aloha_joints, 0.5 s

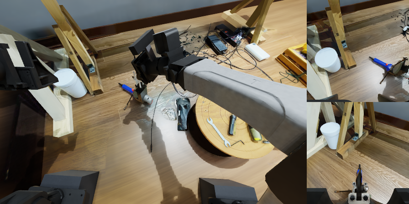R joints 32 124 97 -8 -24 -15, 462 49 253, 43 74 -52, 86 -50 -1, 33. L joints 1 72 71 -41 0 0, 336 316 373, 74 1 -67, 2 -100 0, 74. Camera 156 -19 635, 43 2 -90, 5 -100 0
[0.018, 1.255, 1.242, -0.719, -0.001, -0.001, 1.00, 0.563, 2.168, 1.698, -0.135, -0.412, -0.258, 0.45]

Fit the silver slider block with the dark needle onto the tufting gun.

[0.018, 1.255, 1.242, -0.719, -0.001, -0.001, 1.00, 0.560, 2.179, 1.642, -0.056, -0.413, -0.260, 0.00]
